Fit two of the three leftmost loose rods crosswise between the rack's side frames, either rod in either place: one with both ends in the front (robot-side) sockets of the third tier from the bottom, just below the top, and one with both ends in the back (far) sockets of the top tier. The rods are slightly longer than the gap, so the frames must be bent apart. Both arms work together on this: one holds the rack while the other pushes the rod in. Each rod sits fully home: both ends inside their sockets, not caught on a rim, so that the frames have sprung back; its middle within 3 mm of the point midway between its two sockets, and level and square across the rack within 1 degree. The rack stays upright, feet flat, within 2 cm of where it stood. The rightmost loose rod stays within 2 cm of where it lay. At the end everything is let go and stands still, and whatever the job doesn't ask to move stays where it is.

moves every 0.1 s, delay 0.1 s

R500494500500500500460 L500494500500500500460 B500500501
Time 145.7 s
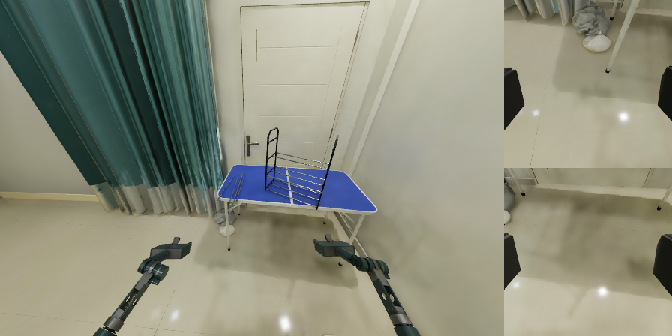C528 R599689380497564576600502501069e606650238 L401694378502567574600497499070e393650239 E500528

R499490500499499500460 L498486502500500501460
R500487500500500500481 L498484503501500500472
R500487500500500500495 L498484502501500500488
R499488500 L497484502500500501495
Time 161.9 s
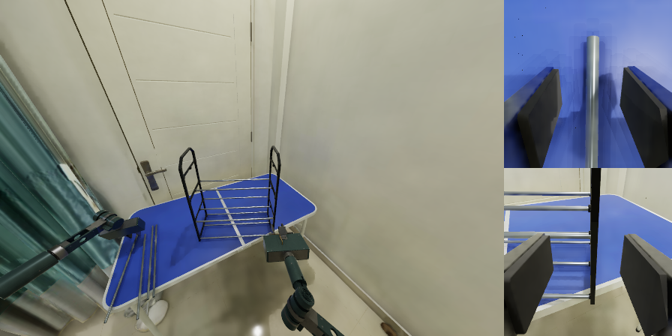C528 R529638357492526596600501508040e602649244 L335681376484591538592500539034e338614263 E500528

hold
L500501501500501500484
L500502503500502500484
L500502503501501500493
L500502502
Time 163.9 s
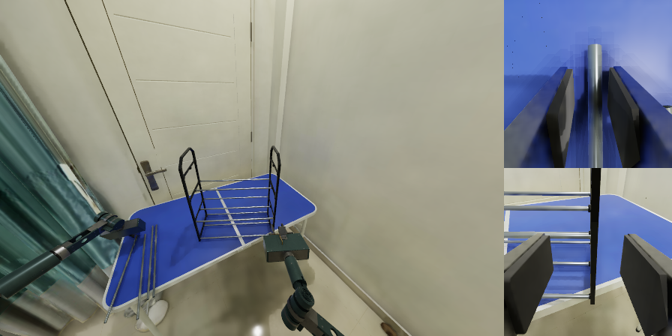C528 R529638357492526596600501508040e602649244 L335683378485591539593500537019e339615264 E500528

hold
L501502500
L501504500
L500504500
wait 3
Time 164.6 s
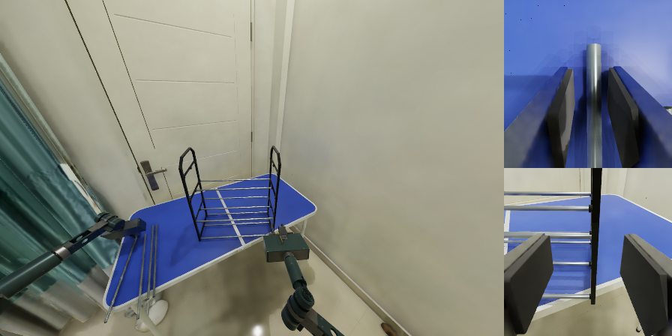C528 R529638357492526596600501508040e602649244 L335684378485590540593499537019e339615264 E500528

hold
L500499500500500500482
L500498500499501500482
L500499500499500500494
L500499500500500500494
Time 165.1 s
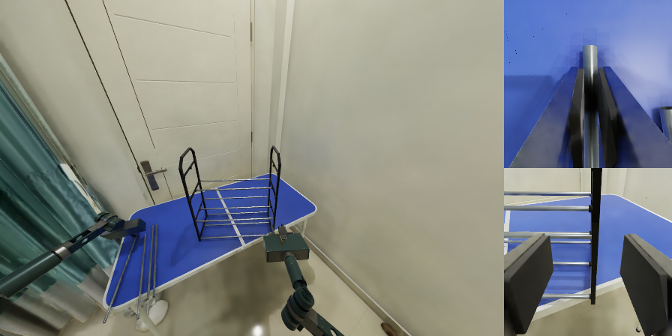C528 R529638357492526596600501508040e602649244 L335684378485591539593500536007e339615264 E500528

L500500500500500500494
hold
L500494500
L499488500
L500491501
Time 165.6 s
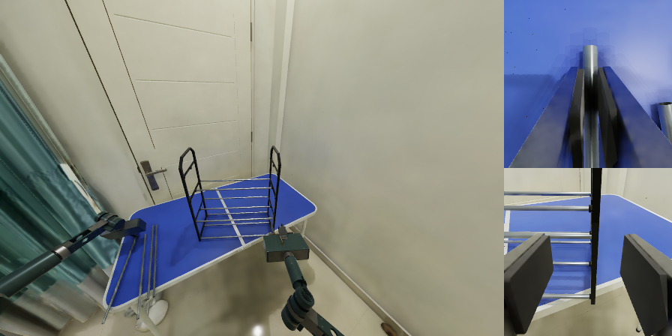C528 R529638357492526596600501508040e602649244 L335682377485591539593500536007e339614264 E500528

L498490500
L499487500
L499490501
L500496501
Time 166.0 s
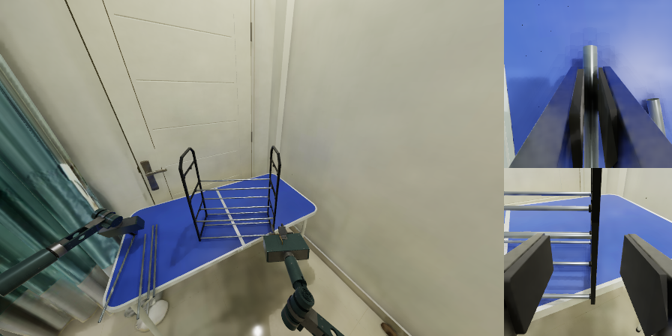C528 R529638357492526596600501508040e602649244 L334678377485591539593500536007e338613264 E500528

hold
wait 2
L503499500500499500494e502503500
L512496501501496500494e508509503
L524491502501491500494e517517507
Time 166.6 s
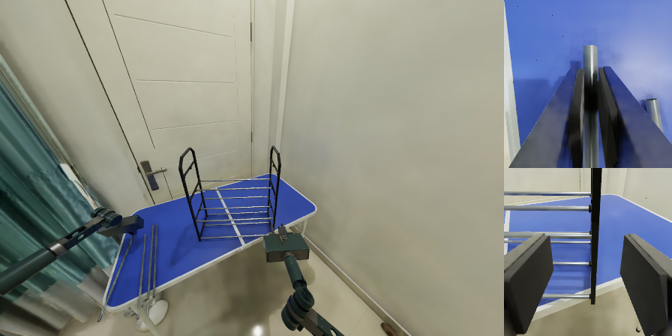C528 R529638357492526596600501508040e602649244 L337676377482591538591501541007e341616265 E500528

L534486503502487499494e526523511
L539478504504483498494e533526514
L539470501506479498494e538527515
L537464498508476498494e542525515
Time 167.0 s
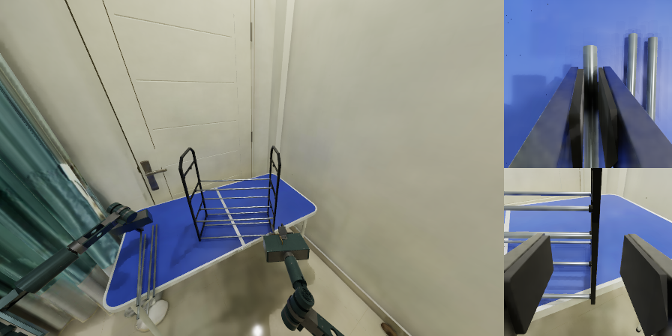C528 R529638357492526596600501508040e602649244 L349668377474589537579498562007e352624269 E500528

L533463494509474497494e543522515
L528464491509475496494e541518514
L523468488508477495494e537514512
L517475489507482496494e529510509
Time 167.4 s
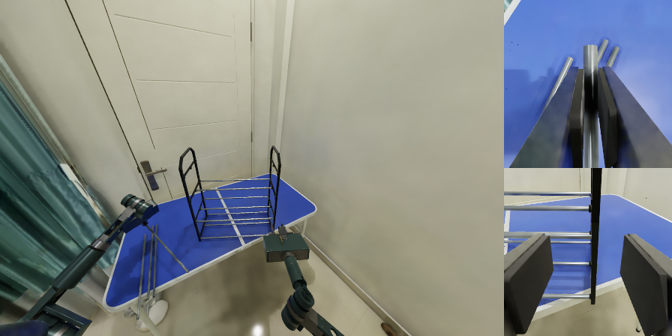C528 R529638357492526596600501508040e602649244 L361651373463586536547484587007e368632275 E500528

L510485493505489497494e517506504
L505495498502496498494e507502502
hold
hold
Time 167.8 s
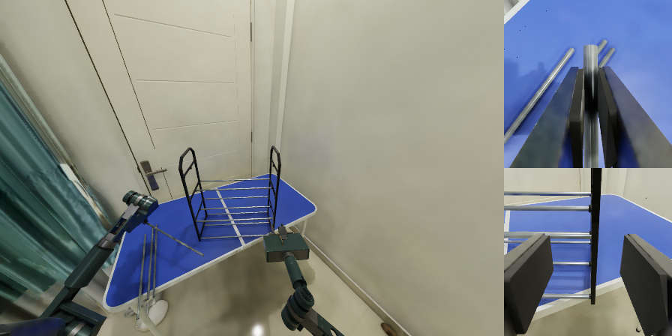C528 R529638357492526596600501508040e602649244 L363649371462585536541481589007e373634276 E500528

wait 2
L505500498500499501494e503502500
L520501493501496501494e513505500
L539500488504491501494e525510500
L554497482507488500494e535513500
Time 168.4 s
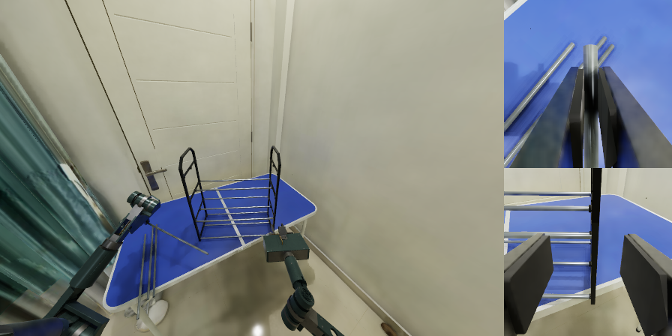C528 R529638357492526596600501508040e602649244 L373648368457583535531477592007e381636277 E500528

L563492477509486499494e543514498
L565486473512484497494e547512498
L562481471514484495494e546510496
L554480471513486494494e541507495
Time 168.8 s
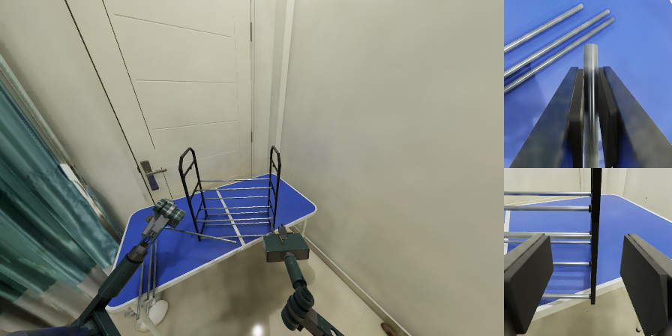C528 R529638357492526596600501508040e602649244 L398641356451578539507459591007e397640276 E500528

L541483476511489494494e533504496
L525490486507493496494e520502497
L510497495502497498494e508500500
L502499499
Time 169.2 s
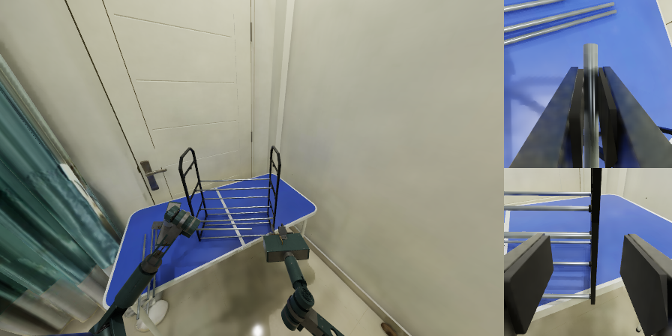C528 R529638357492526596600501508040e602649244 L407637351451577541497451587007e405642275 E500528

hold
hold
hold
L509495505504500501494e503499501
L532479516516500501494e511497506
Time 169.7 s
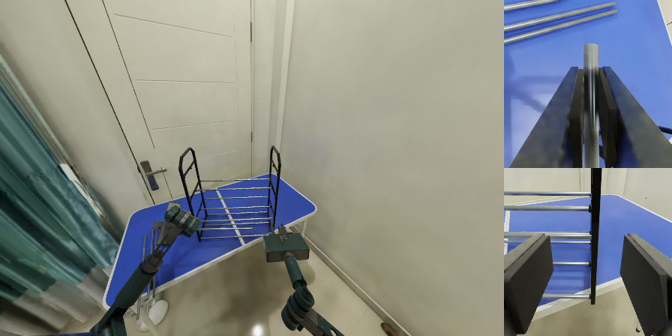C528 R529638357492526596600501508040e602649244 L408636351450576542496450586007e407641276 E500528

L559460524527501499494e520494510
L575448522533503497494e525492512
L573447513532505495494e523492510
L551463504521505496494e516494506
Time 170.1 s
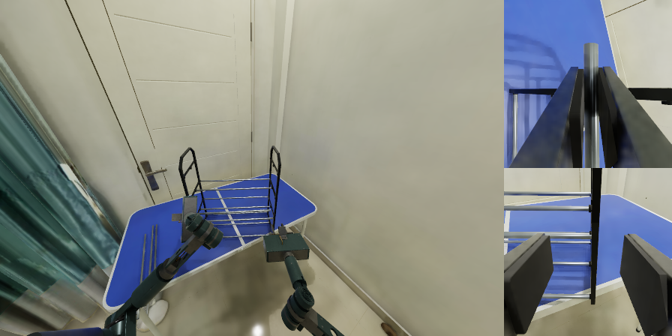C528 R529638357492526596600501508040e602649244 L438615360456550575495416553007e414639279 E500528

L521485501508502499494e507497503
L504498500
hold
hold
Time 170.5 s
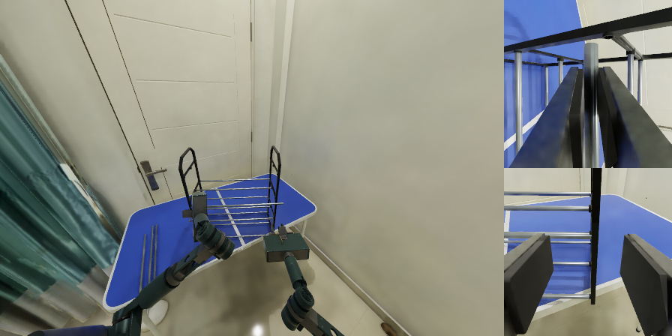C528 R529638357492526596600501508040e602649244 L441612360457547577496413550007e416638280 E500528

hold
L498501511500501500494e497499503
L493505532500503501494e489497507
L490506535e487497507
L493503517e493498504
L498500504
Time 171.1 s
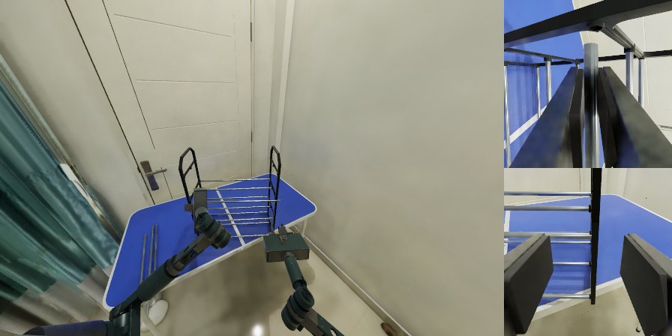C528 R529638357492526596600501508040e602649244 L438614370458546578497413550007e413637282 E500528

hold
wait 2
R500480509504500500500e494499505
R501444524511501500500e483498515
R503436526512502501500e480497518
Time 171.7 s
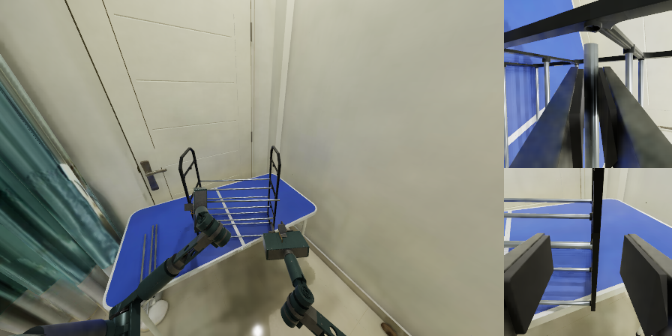C528 R529624363492517598600500508040e599649247 L438614370458546578497413550007e413637282 E500528

R502466513506501501500e489498510
R501492503
hold
hold
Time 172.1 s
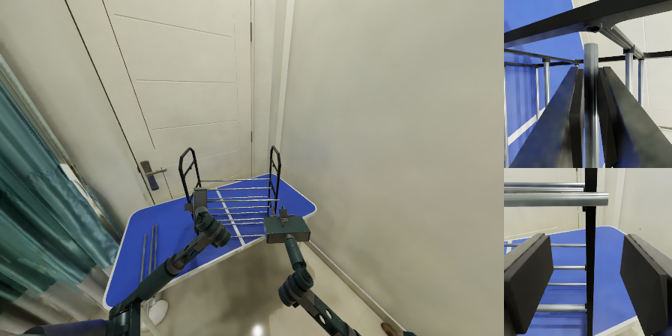C528 R529619366493514599600500507040e596648253 L438614370458546578497413550007e413637282 E500528

hold
R498504515e499498509
R497509543500498500500e499494526
R500508550e500493529
R503502527e500496515
R501499506
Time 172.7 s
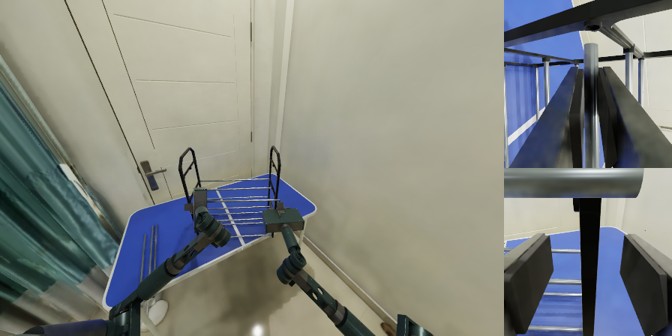C528 R529622380492514599600499509040e596646258 L438614370458546578497413550007e413637282 E500528

hold
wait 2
R500500499501500501495
R500499498501500501495
R500500498500500500490
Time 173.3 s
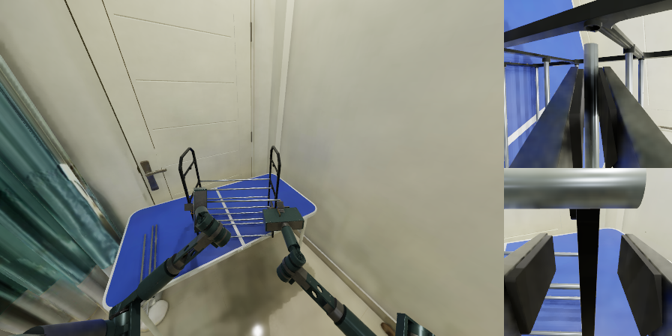C528 R529621380491513599600501509033e595646258 L438614370458546578497413550007e413637282 E500528

R500500499500500500490
R500500500500500500490
R500500500500500500490
R500499500500500500490
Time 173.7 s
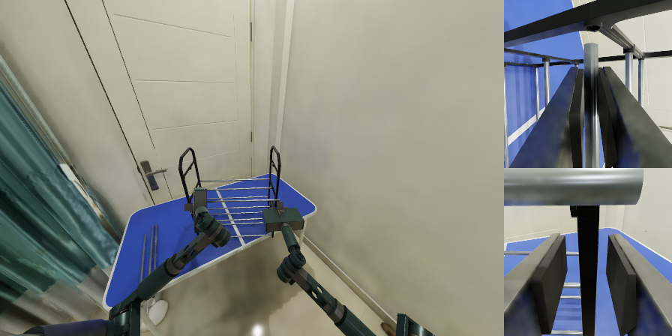C528 R529622380491513599600501509017e595646258 L438614370458546578497413550007e413637282 E500528

R500500500500500500490
R500500500500500500492
R500500500500500500494
R500500500500500501495
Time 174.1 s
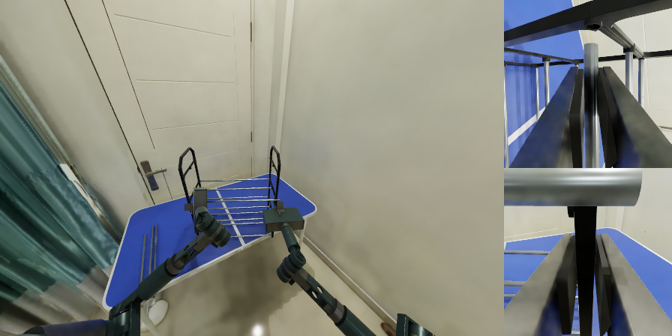C528 R529622380491513599600500509009e595646258 L438614370458546578497413550007e413637282 E500528

R500500500500500501495
R500500500500500500495 L498500499500501501494
R500500500500500500505 L497500499
L496500500501501501494
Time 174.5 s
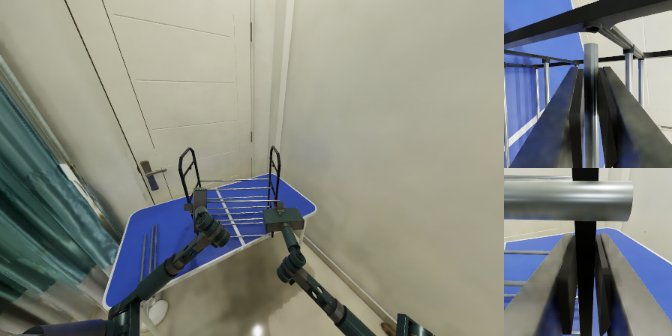C528 R529622380491513599600500509009e595646258 L437614370458546579499413550007e412637282 E500528

L496500500501501502494
L497500500
hold
hold
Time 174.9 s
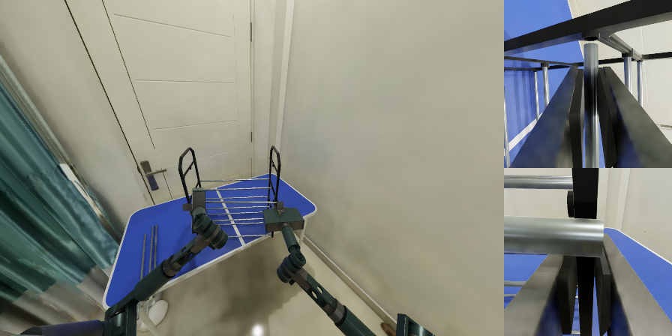C528 R529622380491513599600500509009e596646258 L436614370458545579501413549007e410638282 E500528

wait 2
L499500500
L498500499
L497501499
L496501500
L496500500
L496500499
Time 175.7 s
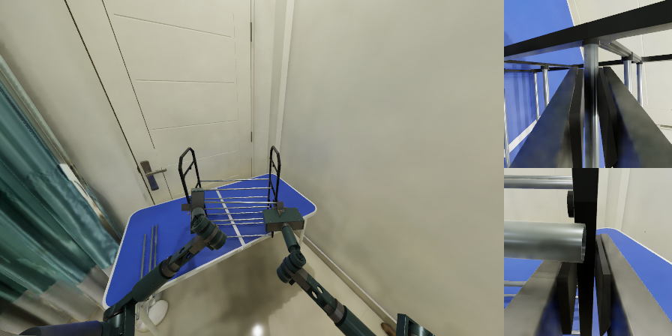C528 R529622380491513599600500509009e596646258 L435614370459545579501413549007e409638281 E500528

L496500499
L496500500
L496501500
L498501500
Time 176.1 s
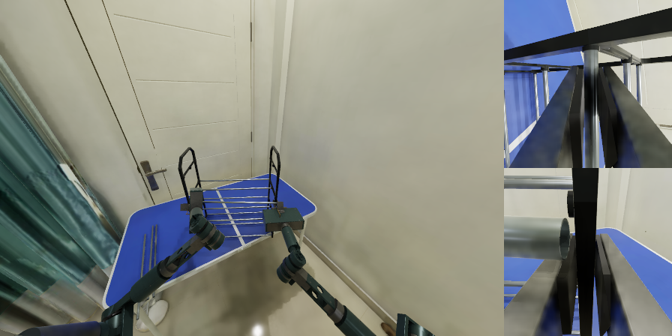C528 R529622380491513599600500509009e596646258 L434614370459544580501413549007e408638281 E500528

hold
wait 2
R502500500 L499500500500499499494
R503500500
R504500500
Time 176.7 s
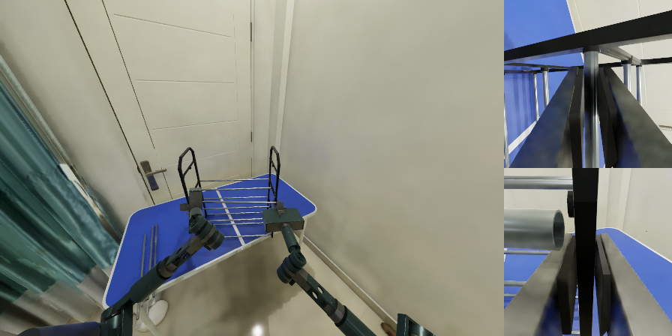C528 R529622379490513599600501510009e596646258 L434614370459545580500413549007e408638281 E500528

R503500500 L500500500500499500494
R503500501
R504500501 L500500501500498500494
R505500501
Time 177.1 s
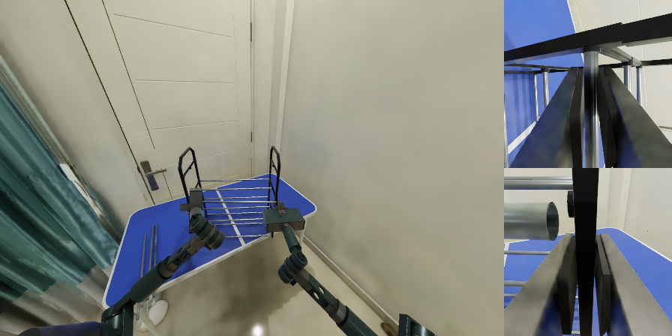C528 R530622379490513599599501510009e597646258 L434614370458545579499413549007e409638281 E500528

R504500501
R503501500
R504500500 L500500500500498500494
R505500501
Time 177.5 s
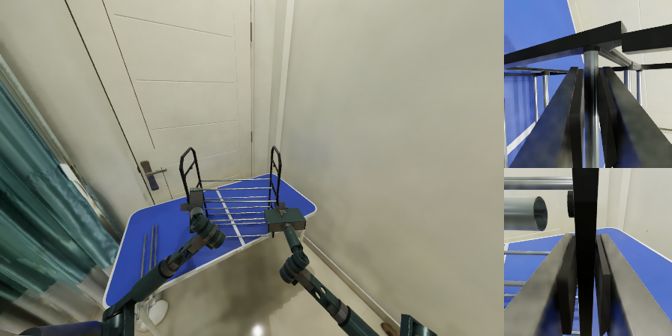C528 R531622379490513599599502510009e598646258 L434614370457545579499413549007e409638281 E500528

R504500501
R502500500
hold
hold
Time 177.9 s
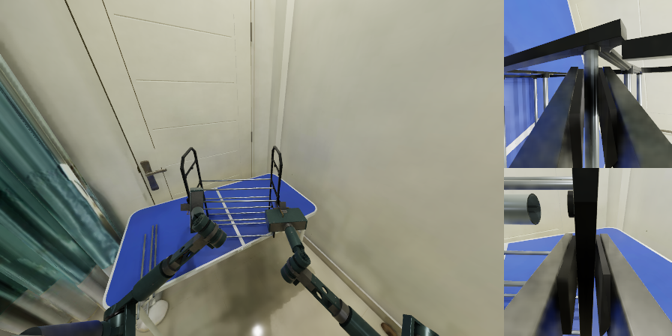C528 R531622379490513599599502510009e599646258 L434614371456545578498413549007e410637282 E500528

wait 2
L500500501500498500494
L500500501500497501494
L500500501500497501494
L500500501500496500494
hold
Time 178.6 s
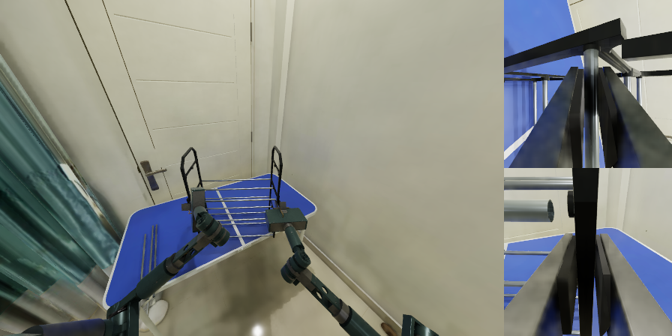C528 R531622379490513599600502510009e599646258 L434614371453544576497413549007e412637283 E500528

hold
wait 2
R500499502
R500498503
R501498502
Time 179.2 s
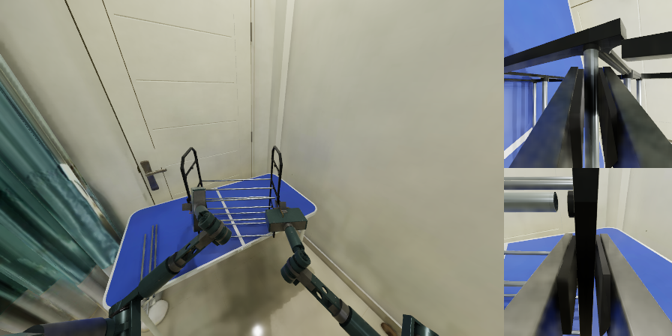C528 R531621380490513599599501510009e598646258 L434614371452544576496413549007e413637283 E500528

hold
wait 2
R500500502
R500500504
R500500505
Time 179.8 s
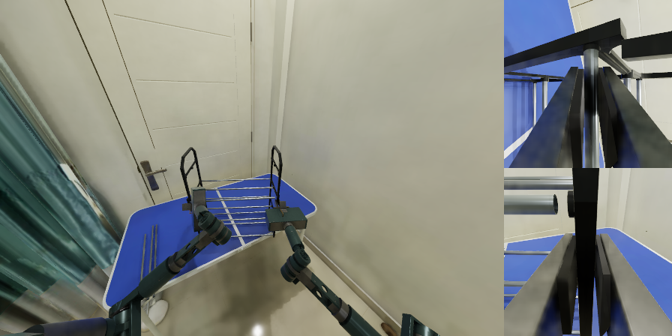C528 R531621381490513599599501510009e598646259 L434614371452544576496413549007e413637283 E500528

R500500503
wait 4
R500499501
R499499501
R498499501
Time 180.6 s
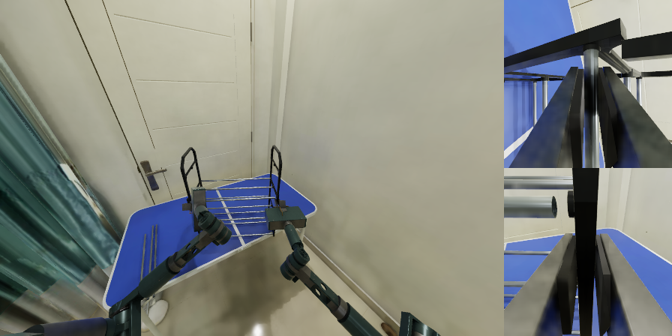C528 R531621382490513599600500510009e598646259 L434614371452544576496413549007e413637283 E500528

R497500500
R498500500
R497499500
R496500500 Le495498504
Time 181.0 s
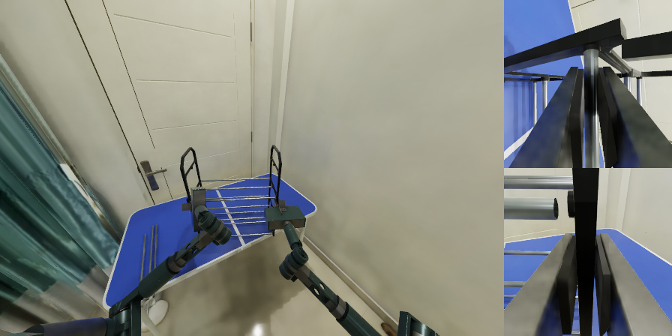C528 R531621382491513599600500509009e597646259 L434614371452544576496413549007e412636283 E500528

R496500500 Le494498504
R496500499 L501499500
R496499499
R496499500 L502500500
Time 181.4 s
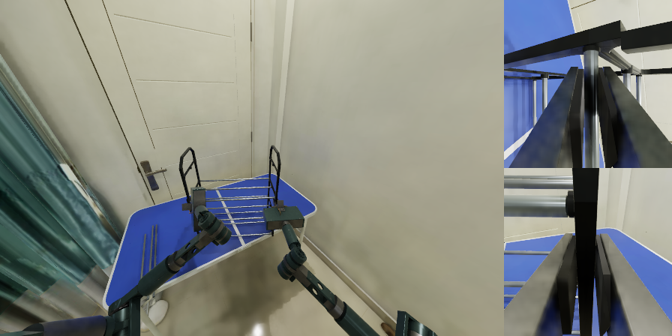C528 R529621382491514599600500509009e596646259 L434614371452544576496413549007e412636284 E500528

R496501500
R497502500
R498502500
hold
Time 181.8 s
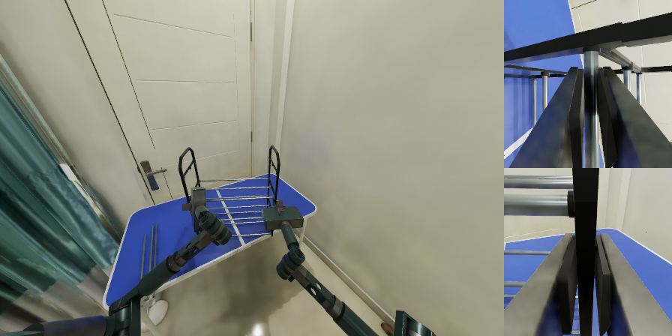C528 R529622382491513599600500509009e595646260 L434614371452544575496413549007e412636284 E500528

hold
hold
hold
R499500500500500501531 L500500500500500501526
R500500500500500501531 L500500500500500500526
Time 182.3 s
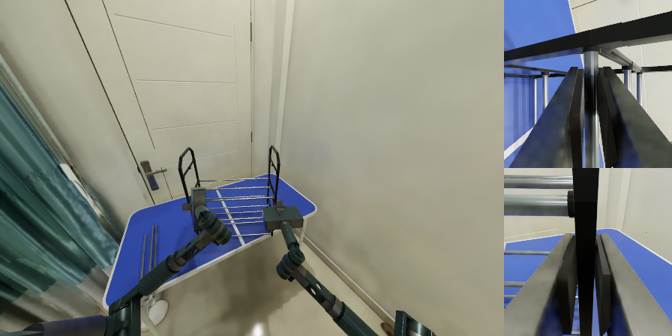C528 R529622382491513599600501509026e595646260 L434614371451544575496413549020e412636284 E500528

R500499499500500500513 L500500500500500500512
hold
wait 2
R500500498 L500499498
R500499495 L501498496
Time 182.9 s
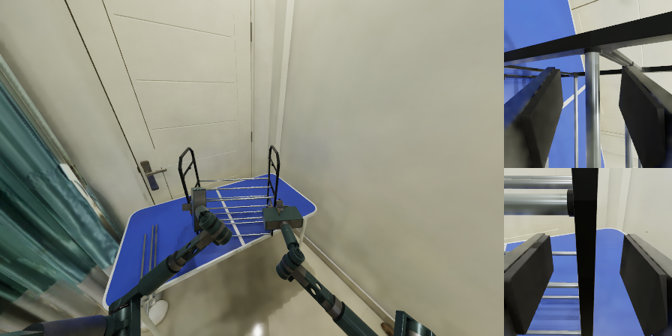C528 R529622382491513599600501509039e595646259 L434614371451544575496413549033e412636284 E500528

R501499495 L502498495
R501500495 L503497496
R501500495 L502498497
R500500496 L502498497
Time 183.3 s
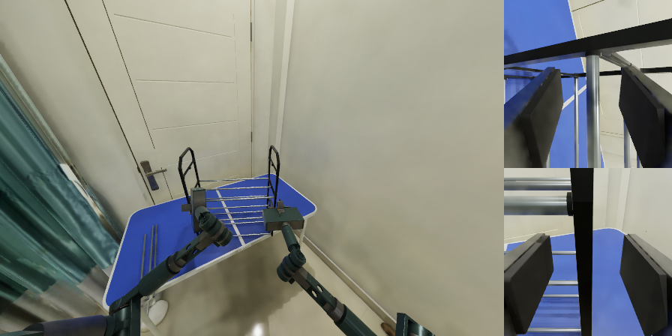C528 R529621380491513599600501509039e595646258 L434613369451544575496413549033e412636284 E500528

R500500496 L502498497
R500499496 L502498497
R500499496 L502498497
R500500496 L501498497
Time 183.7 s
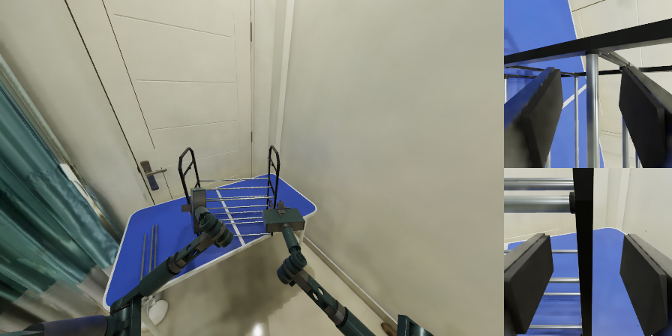C528 R529621378491513599600501509039e596647257 L435613367451544575496413549033e413636284 E500528

R501500496 L501499497
R501500496 L502499497
R500499497 L502498497
R500500497 L502498497
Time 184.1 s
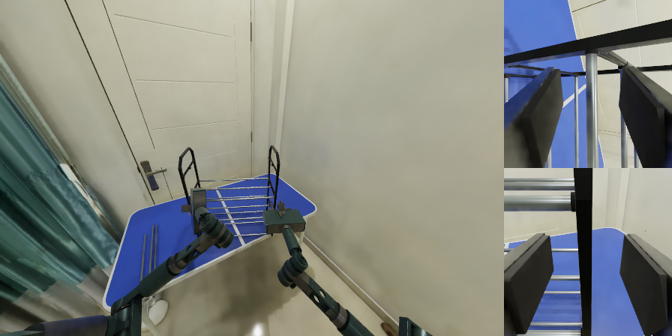C528 R529621377491513599600501509039e596647256 L436612366451544575496413549033e413636284 E500528

R501500496 L501498497
R500500497 L501499498
hold
hold
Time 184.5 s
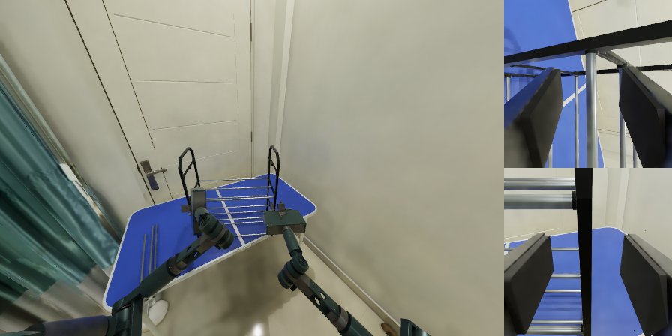C528 R529621376491513599600501509039e597647256 L436611366451544575496413549033e414636284 E500528

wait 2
R500499500501499500500e506500501
R501498501503495502500e520499505
R501497502506490503500e539496509
R504498501507487503500e556490513
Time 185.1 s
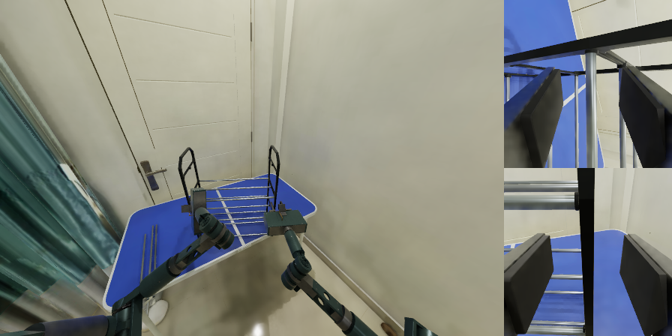C528 R529620376481507598598504519039e610644258 L436611366451544575496413549033e414636284 E500528

R506500497505484503500e567483515
R510503493503481503500e575474514
R516507489500480503500e578466511
R522512486497481502500e576458507
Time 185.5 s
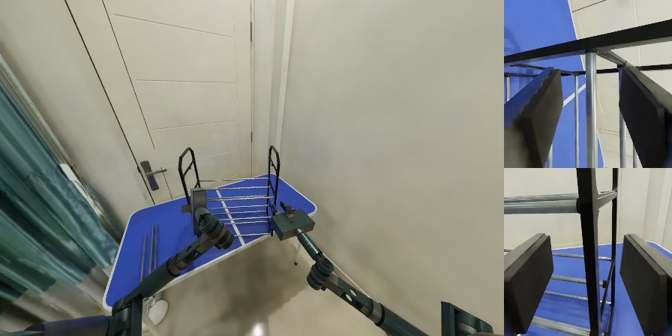C528 R532621373457502590590509543039e633636262 L436611366451544575496413549033e414636284 E500528

R525514483494483501500e569453504
R528514483491486500500e559452500
R528512484491489500500e548456496
R524509486492492500500e535465495
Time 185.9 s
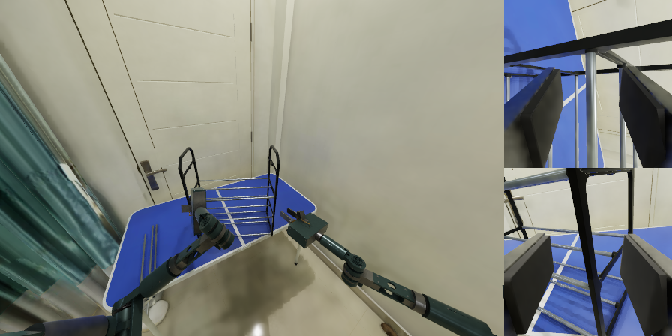C528 R543627365437512577577518561039e658619263 L436611366451544575496413549033e414636284 E500528

R516506492495496499500e520478496
R506502497e507491499
hold
hold
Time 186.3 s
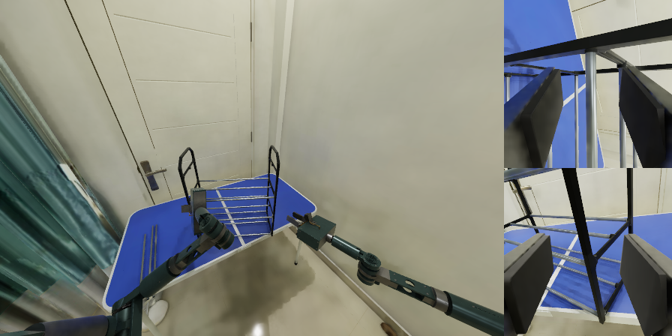C528 R545628363435514575576519562039e664612263 L436611366451544575496413549033e414636284 E500528

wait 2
R499499503e500499502
R497495511502498500500e497499507
R495490521504495500500e494500513
R494487532505494499500e490499520
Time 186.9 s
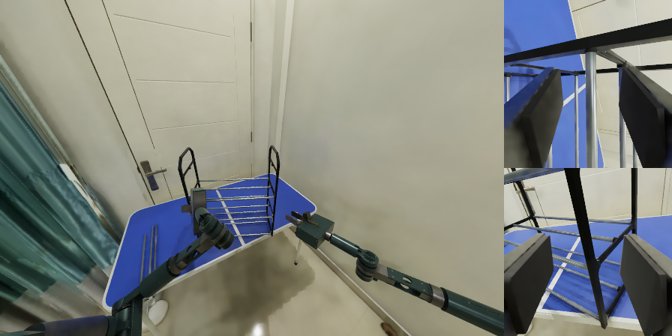C528 R543626369431512571572517567039e662612268 L436611366451544575496413549033e414636284 E500528

R493481541506494498500e486497527
R492475546506493497500e483495533
R493471550506492497500e481491536
R494467551505492497500e479486539
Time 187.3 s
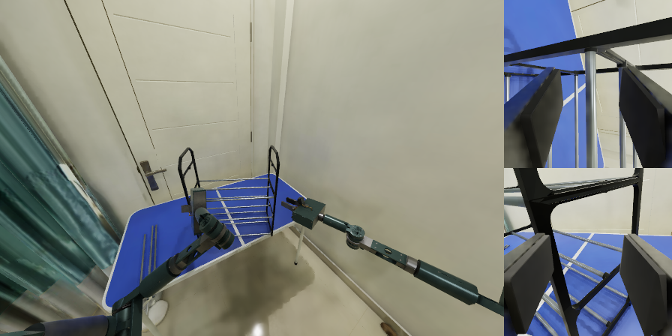C528 R540616388423510564564508576039e655609280 L436611366451544575496413549033e414636284 E500528

R494463549504492496500e478482540
R496460547503492495500e476478540
R497458543501492495500e475475538
R499457537500492496500e475472536
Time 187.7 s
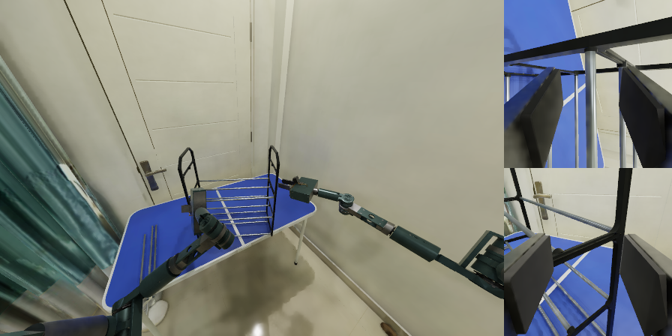C528 R538601406417515553554502584039e645600296 L436611366451544575496413549033e414636284 E500528

R500458531499493496500e477470532
R500461524498494496500e478470527
R500465517497495497500e481473522
R500471512497496498500e484476517
